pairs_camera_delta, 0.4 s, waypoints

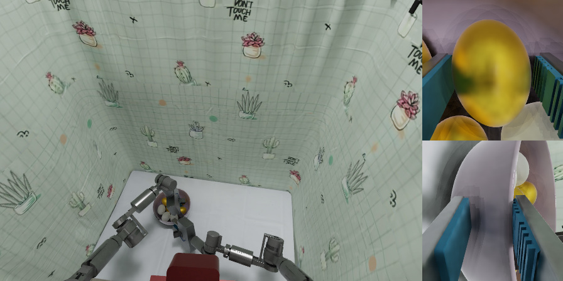R -191 440 1185, -62 -14 77, -14 -95 -28, 25. L -172 397 1265, 24 71 66, 17 64 -75, 49. Camera 1223, 1 -69 -72

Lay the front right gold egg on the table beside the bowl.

R: position x=+0 y=+0 z=+0 rotation rx=+0.1 ry=+0.0 rz=+0.0 grip=-5 | L: position x=-1 y=+0 z=+1 rotation rx=+0.1 ry=-0.1 rz=+0.0 grip=-13
